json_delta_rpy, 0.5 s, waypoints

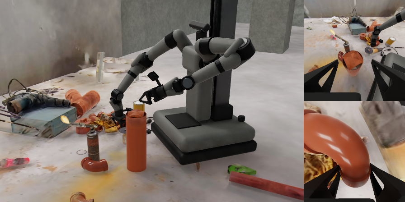R 370 -345 52, -9 -12 -99, -33 94 -9, 67. L 359 144 417, 51 -73 -45, -82 -57 0, 89. Camera 891 1625 974, -33 -88 -34, -94 35 0

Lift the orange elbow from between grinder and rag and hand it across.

{"right": {"position": {"x": 12.5, "y": -22.7, "z": 67.2}, "rotation": {"roll": -2.2, "pitch": -1.2, "yaw": -1.5}, "grip": 0.28}, "left": {"position": {"x": 0.0, "y": -0.3, "z": 0.0}, "rotation": {"roll": -0.1, "pitch": 0.0, "yaw": 0.0}, "grip": 1.00}}
